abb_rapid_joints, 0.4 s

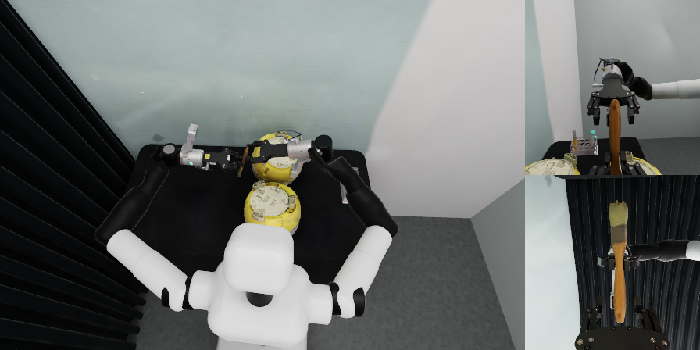R joints 76 32 -54 -86 -115 -36 -48, 463 62 469, 4 98 -21, -100 4 -1, 46. L joints -86 61 86 -80 -86 3 -68, 463 90 420, -2 -100 -4, -100 2 0, 15. Camera -179 -13 1346, 53 2 -85, 4 -100 0
T_ROB_R: MoveAbsJ [76.3,32.0,-53.5,-85.9,-115.3,-36.4,-48.1], vmax, fine, tool0;
T_ROB_R: g_MoveTo 46.1;
T_ROB_L: MoveAbsJ [-85.9,60.5,85.7,-79.6,-86.0,3.2,-68.5], vmax, fine, tool0;
T_ROB_L: g_MoveTo 14.9;

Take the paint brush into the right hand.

T_ROB_R: MoveAbsJ [76.3,31.5,-53.8,-85.8,-115.3,-36.2,-48.2], vmax, fine, tool0;
T_ROB_R: g_MoveTo 0.4;
T_ROB_L: MoveAbsJ [-85.8,60.5,85.6,-79.6,-86.0,3.2,-68.6], vmax, fine, tool0;
T_ROB_L: g_MoveTo 0.0;
